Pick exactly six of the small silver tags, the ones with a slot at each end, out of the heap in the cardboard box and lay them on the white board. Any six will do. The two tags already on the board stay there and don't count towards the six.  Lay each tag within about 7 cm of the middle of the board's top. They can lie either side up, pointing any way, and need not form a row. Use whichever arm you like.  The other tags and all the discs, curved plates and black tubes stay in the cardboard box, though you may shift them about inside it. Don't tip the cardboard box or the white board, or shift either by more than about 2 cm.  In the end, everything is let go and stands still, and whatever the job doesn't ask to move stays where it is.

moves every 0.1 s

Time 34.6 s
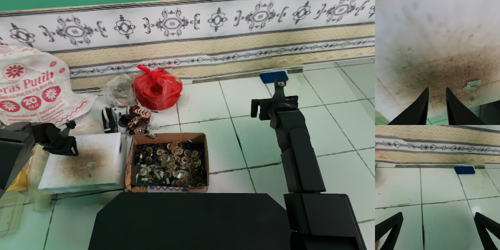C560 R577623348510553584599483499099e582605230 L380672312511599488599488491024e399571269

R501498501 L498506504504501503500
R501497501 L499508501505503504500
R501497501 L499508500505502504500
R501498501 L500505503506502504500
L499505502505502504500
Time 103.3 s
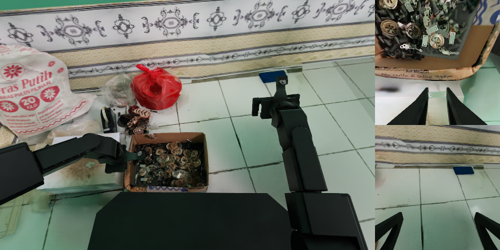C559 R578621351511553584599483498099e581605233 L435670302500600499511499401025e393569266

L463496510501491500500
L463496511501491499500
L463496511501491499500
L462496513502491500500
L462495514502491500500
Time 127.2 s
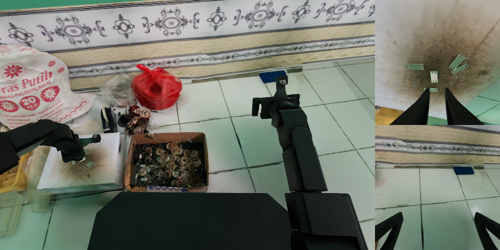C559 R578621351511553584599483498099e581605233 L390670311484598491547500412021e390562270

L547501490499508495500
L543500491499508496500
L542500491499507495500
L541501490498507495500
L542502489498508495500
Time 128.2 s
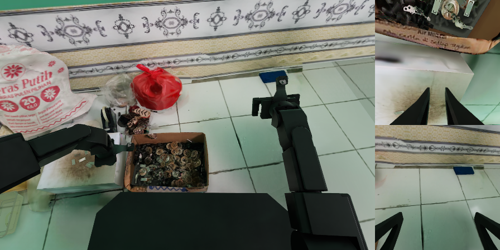C559 R578621351511553584599483498099e581605233 L425669305489599490524493403021e394567270

L543508487498508496500
L542509490498509496500
L541511489498509497500
L539515487497508497500
L537518486497508497500
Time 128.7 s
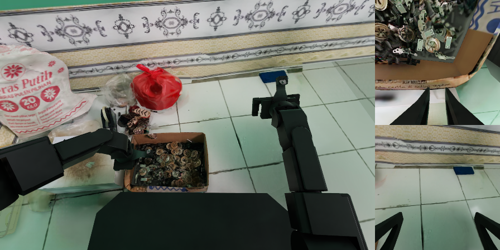C559 R578621351511553584599483498099e581605233 L441672303492599489512490401021e400573272

L529524485497507498500
L522530485497506499500
L511532484497504501500
L506531484497503501500
L501527485497502501500
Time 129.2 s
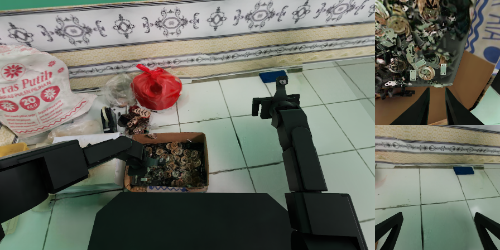C559 R578621351511553584599483498099e581605233 L452683300495599489501489401021e411580275

L499518488497501501500
L498515490
L498516490
L499516490
L500515490
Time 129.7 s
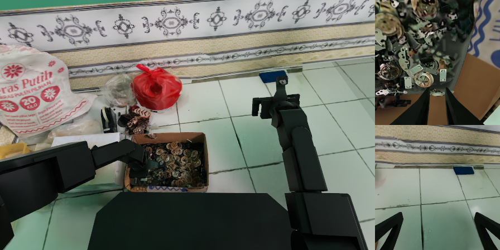C559 R578621351511553584599483498099e581605233 L452689299494599488500488401021e416582276

L499514489
L499513489
L499514489
L499513489
L500510489
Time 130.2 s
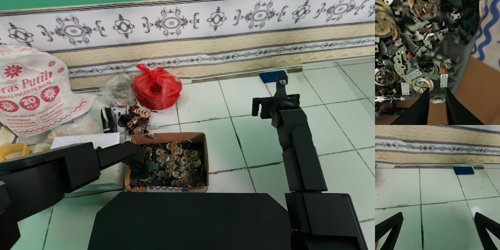C559 R578621351511553584599483498099e581605233 L452692298494599488500488401021e419583277

L499507490
L500506490
L500506491
L501506491
L501505492
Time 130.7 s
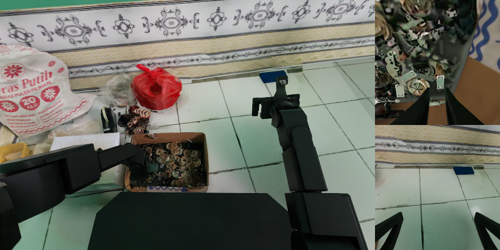C559 R578621351511553584599483498099e581605233 L452693296494599487500487401021e419584276

L501502496
hold
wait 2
L499503499
L499506498
L498509497
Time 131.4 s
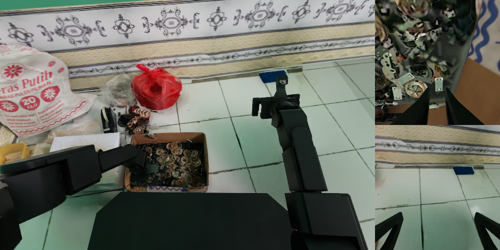C559 R578621351511553584599483498099e581605233 L452695296494599487500487401021e419584276

L498508496
L498505497
L498502498
L499502499
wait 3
L500504499
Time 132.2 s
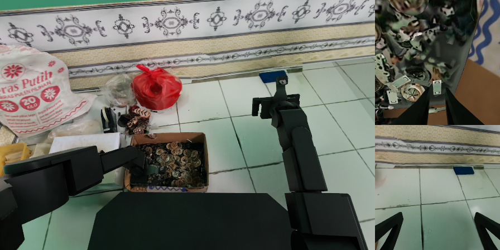C559 R578621351511553584599483498099e581605233 L451696295494599486500486401021e421585276

L500507499
L500508499
L499505499
L498502499
L498502499
L498502499
L498502499
L498502499
L498502499
L498502499
L498502499
L498502499
L498502499
L498502499
L498502499
L498502499500501501495
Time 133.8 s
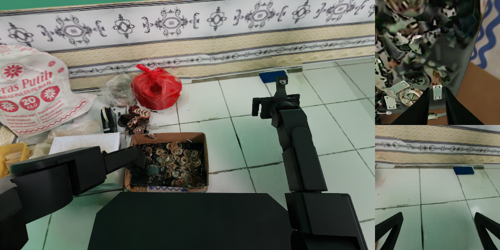C559 R578621351511553584599483498099e581605233 L452698295494599487500487401020e423586276

L498502499500501501495
L499502498499500500495
L500501498499500500495
L500501498499500500495
L501501498500500500495
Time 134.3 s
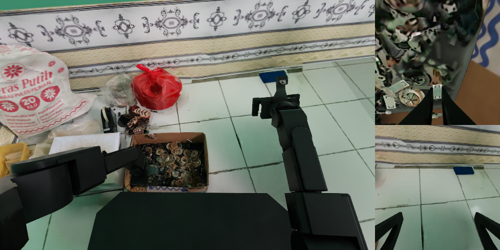C559 R578621351511553584599483498099e581605233 L451698295493599487500486401011e423586277

L501501500500500500495
L502501499500500500495
L502501500500500500495
L502501499500500499495
L501501500500500500509
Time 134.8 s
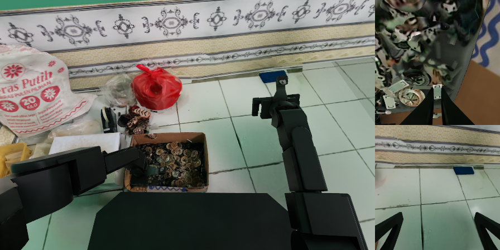C559 R578621351511553584599483498099e581605233 L451698295493599487500486401010e423586277

hold
hold
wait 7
L501499500
L501497500
L501493501
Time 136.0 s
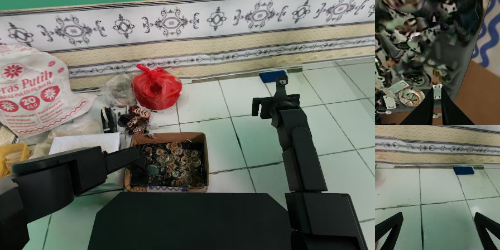C559 R578621351511553584599483498099e581605233 L451698295492599487499487401010e423586277

L501488502
L502482503
L502477507
L502483509502499497500
L503490509502500497500
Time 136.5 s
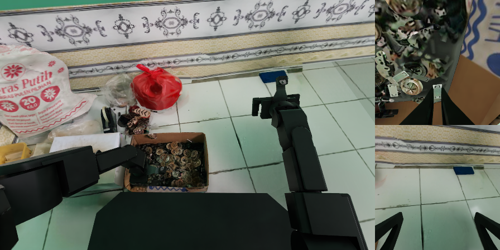C559 R578621351511553584599483498099e581605233 L452692294492599485499485401010e418584275

L501494507
L500495508
L500495508
L499495508
L499496507
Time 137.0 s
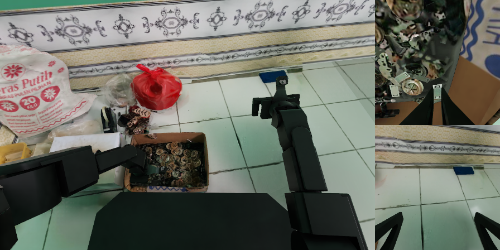C559 R578621351511553584599483498099e581605233 L452692294493599486499485401010e417584275

L498498505
L500498504
L500499504
L500499504
L499500503
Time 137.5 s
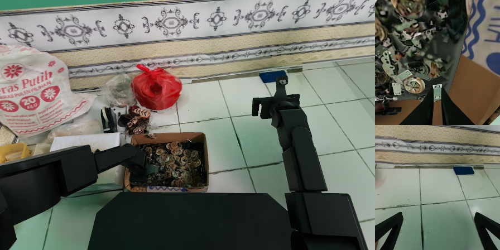C559 R578621351511553584599483498099e581605233 L452691295493599486499486401010e416583275

hold
hold
hold
L499485503
L498470505
L492462512503501498500
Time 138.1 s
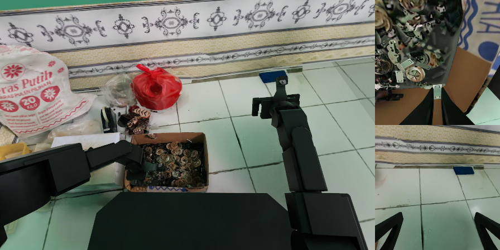C559 R578621351511553584599483498099e581605233 L450686295491598485500485401010e412581274

L489462514503502498500
L482470512502502499500
L479478512502502499500
L474486510
L471489510502501499500
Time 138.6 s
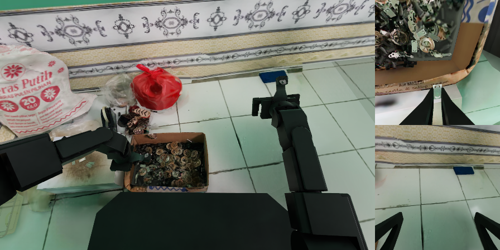C559 R578621351511553584599483498099e581605233 L438672302494599488498488401010e400571274

L467493510
L463496509502502502500
L463500510501502502500
L460502508
L455504506501500504500e494493499
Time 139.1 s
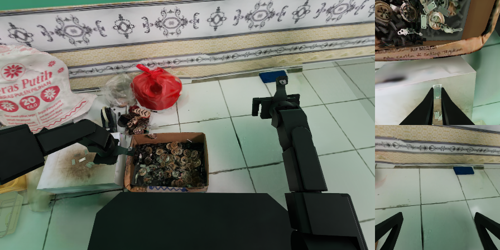C559 R578621351511553584599483498099e581605233 L424669308496600491495491401010e395564275

L454505506501500504500e494494498
L456505504
L457504509501499503500
L455503509501500504500
L456505504500500504500
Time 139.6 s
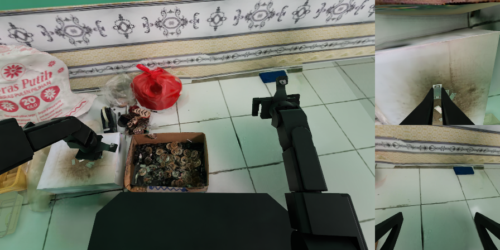C559 R578621351511553584599483498099e581605233 L407670313497600494494493400010e393561276

L468505500499500504500
L473506500499500504500
L476508501
L475508501499500503500
L482508501
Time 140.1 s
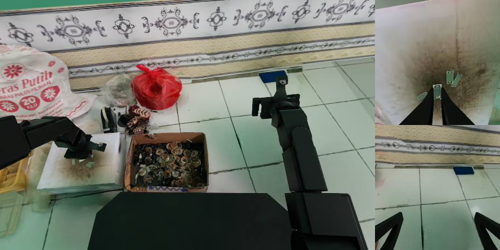C559 R578621351511553584599483498099e581605233 L396671314495600494494493400010e394560278

L488507501
L493508499
L495510498
L497512498
L497510496
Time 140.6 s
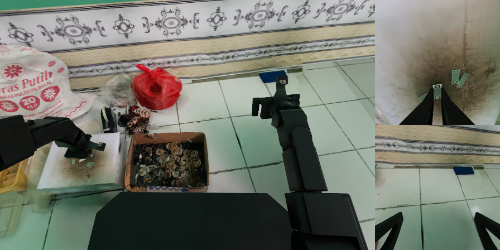C559 R578621351511553584599483498099e581605233 L395673316495600494495494400010e397561280

L496510495
L495511494
L496510494498501503500
L497507494
L497506494
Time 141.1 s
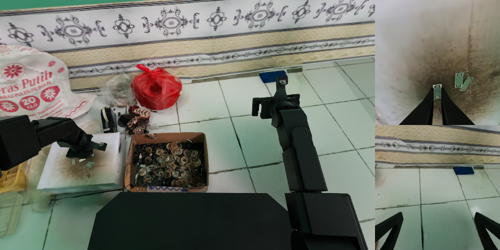C559 R578621351511553584599483498099e581605233 L395675316495600495495494400010e399562281

L496505494
L496505494
L496506494
L498505495
L500504496
L500503496
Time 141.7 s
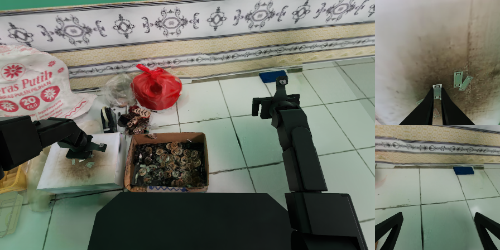C559 R578621351511553584599483498099e581605233 L394676316493600494494493400010e399563281

L499503497
L499502498
hold
hold
hold
L501501500500500499515
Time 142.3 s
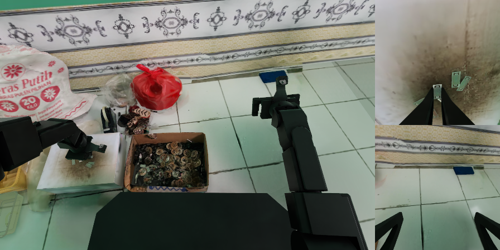C559 R578621351511553584599483498099e581605233 L394676315493600493494493400013e399563281

L500501500500500499515
L499501500500500500509
hold
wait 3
L506492500
L511484500501500501500
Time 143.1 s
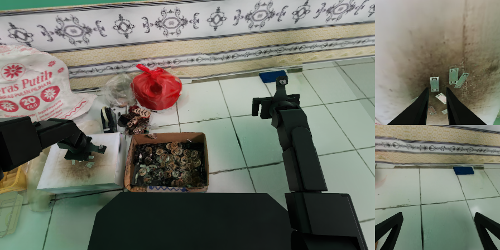C559 R578621351511553584599483498099e581605233 L393675314489599492494492400024e399563280

L530483502503500498500
L540487502502502498500
L549493499501503497500
L551495501502502497500
L549496501502502498500
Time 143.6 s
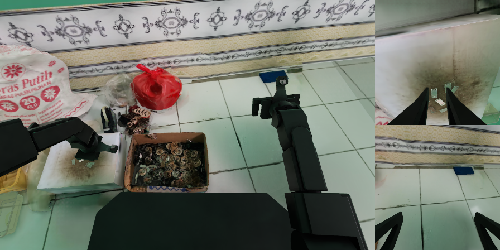C559 R578621351511553584599483498099e581605233 L407670313484599495494494400024e395563276

L550497501502503498500
L551497501502503498500
L550497501502502498500
L549499501503502498500
L548500500502502499500
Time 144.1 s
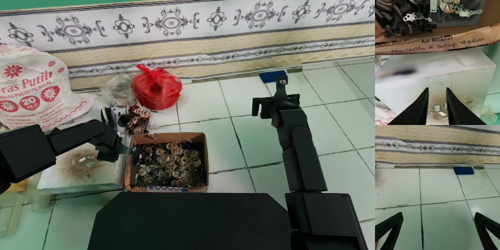C559 R578621351511553584599483498099e581605233 L425670312479598498491496400024e399569276

L548502498501502499500
L548503500502502499500e518520499
L545507499502502498500e521521499
L543512499502501498500
L532519500502501501500
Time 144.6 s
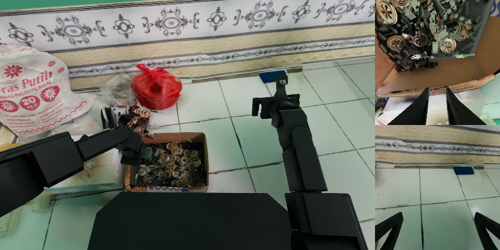C559 R578621351511553584599483498099e581605233 L444674311478598501489498401024e408577276

L524526501501501502500
L509530498
L499529497499499503500
L493524498500499503500
L494514498
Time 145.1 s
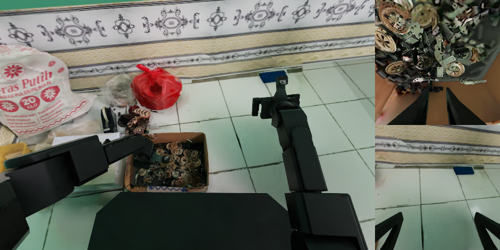C559 R578621351511553584599483498099e581605233 L451687312476597504487501401024e422583279

L494511497
L495511500
L495511500
L496509501
L496508501
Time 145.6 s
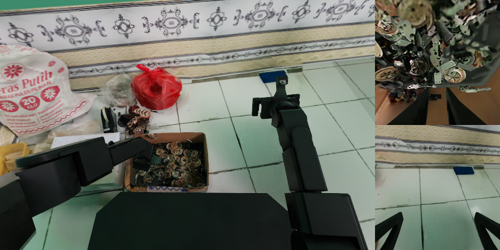C559 R578621351511553584599483498099e581605233 L450692311476597503488500401024e425584280

L496507502
L496507502
L497507502
L497504503
L498501503
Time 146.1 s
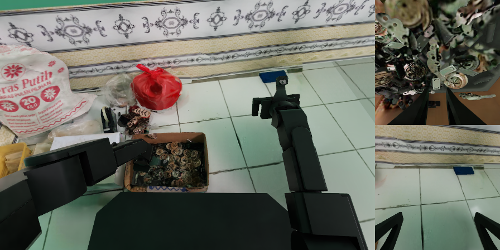C559 R578621351511553584599483498099e581605233 L449695311476597503488500401024e428585280

L498499503
L499499504
L499499504
L499499503
hold
L498502502
L497505503
L495506504
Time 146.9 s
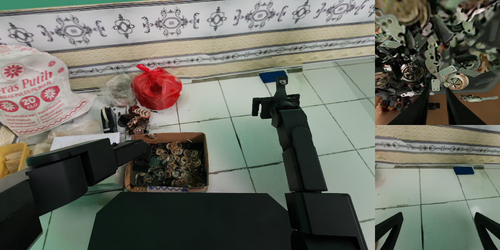C559 R578621351511553584599483498099e581605233 L448696310476597502488499401024e429585280

L498503505
L499499505
L500498506
L501499505
L501498505
L500498505
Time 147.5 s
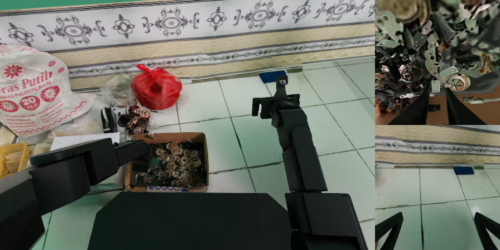C559 R578621351511553584599483498099e581605233 L447697311475597502488499401024e430586281

L501499504
hold
hold
hold
L500504500
L499507500
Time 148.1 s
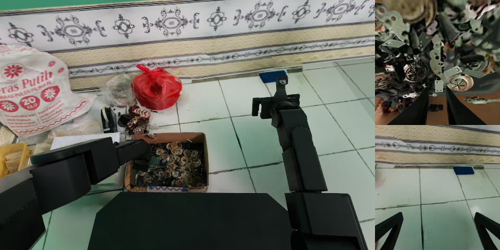C559 R578621351511553584599483498099e581605233 L448697312476597503488500401024e431585281

L498507500
L497504500
L497502501
L498501501
hold
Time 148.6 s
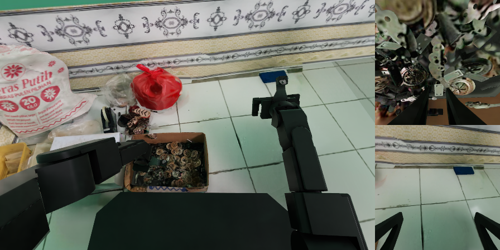C559 R578621351511553584599483498099e581605233 L447698312476597503488500401024e433586282

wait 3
L499502500500500501495
L499502500500500501495
L499501500500500501495
L499501501501500500495
L500501502501500500495
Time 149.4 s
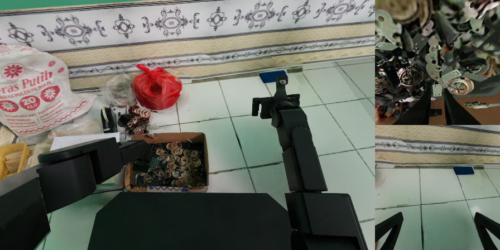C559 R578621351511553584599483498099e581605233 L447699311475597502487499401017e434586282

L499501502501500500495
L499501502501500500495
L499501503501499500495
L499501503502499500495
L499501503502499500495
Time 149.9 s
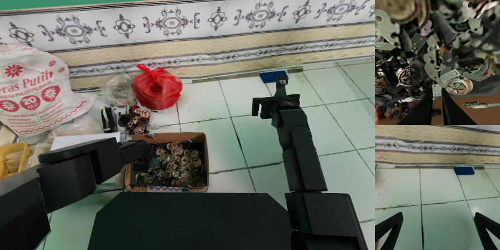C559 R578621351511553584599483498099e581605233 L447699311475597502487499401012e434586282

L499501502501499500495
L499501502501499500495
L498501501501500500495
L499501501501500500495
L499501501501500500495
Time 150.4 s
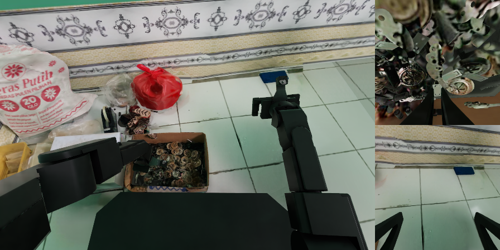C559 R578621351511553584599483498099e581605233 L447699311475597502487499401009e434586282

L499501501501499500509
L498501501
hold
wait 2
L499500501
L500498501
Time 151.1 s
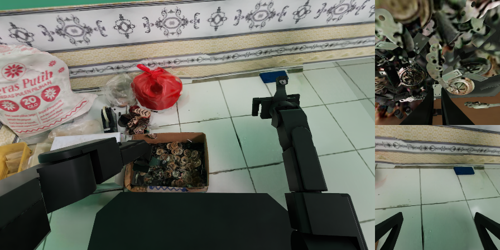C559 R578621351511553584599483498099e581605233 L447698312474597503487499401010e433586282

L502494500
L504490499
L509485498
L513481497500500497500
L514488497500500496500
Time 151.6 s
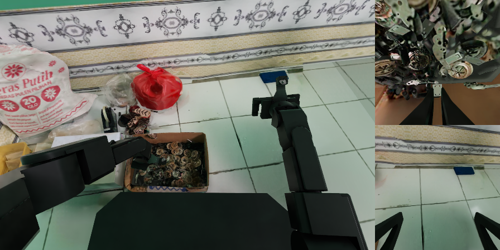C559 R578621351511553584599483498099e581605233 L447692313471596504487501401010e427584281

L512496498500500495500
L508500496499500497500
L506501496
L506501496
L506501495
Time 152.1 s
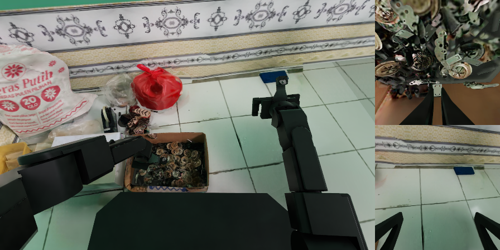C559 R578621351511553584599483498099e581605233 L448691313473596504487501401010e426584281

L505500497
L502501497
L499502497
L499502497
L499502497
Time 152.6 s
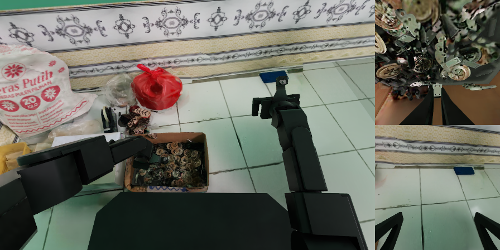C559 R578621351511553584599483498099e581605233 L449691313474597504487501401010e426584280

L499502498
hold
hold
hold
L503485499
L504469499
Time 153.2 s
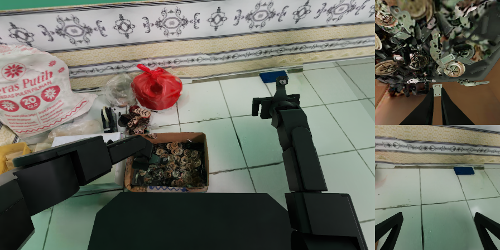C559 R578621351511553584599483498099e581605233 L448687311473596502488499401010e422583279

L498461501
L492460500502501498500
L482469497
L477478497
L472486495
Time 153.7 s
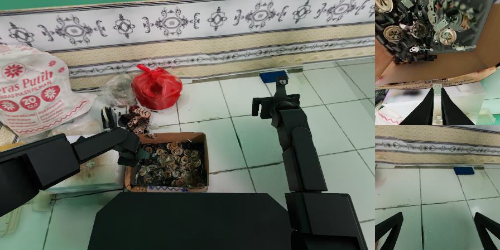C559 R578621351511553584599483498099e581605233 L439672310474597503488500401010e406576274

L470490496
L467493495
L465495496
L463498497
L463499496
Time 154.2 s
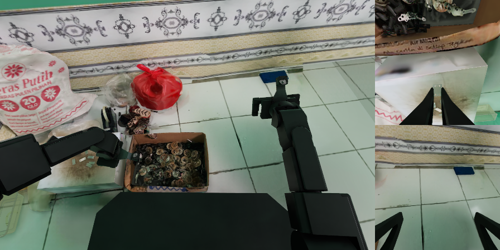C559 R578621351511553584599483498099e581605233 L423669309476597504489501401010e395569270

L462501496
L459501495
L457501496
L454502497500500503500
L453502497499500503500
